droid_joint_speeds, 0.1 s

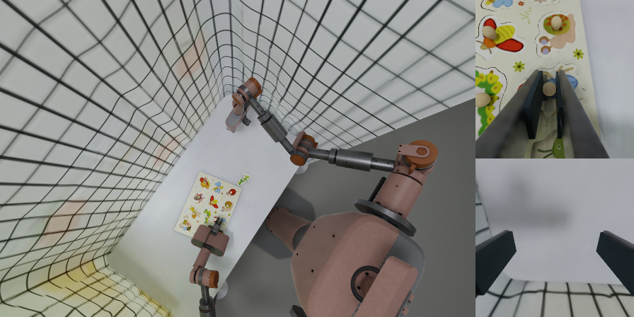R joints 149 -106 -67 -60 -31 112 166, 575 -273 88, 0 -1 -100, -5 100 -1, 78. L joints -98 -67 133 -120 -42 73 28, 390 154 25, 13 -63 -76, -98 -19 0, 11. Camera 398 -6 1213, 7 -11 -99, -83 -57 0

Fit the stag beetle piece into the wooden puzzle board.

[0.00, 0.00, 0.00, 0.00, 0.00, 0.00, 0.00, 0.00, -0.02, 0.00, 0.00, -0.01, 0.00, 0.02, -0.01, 1.00]
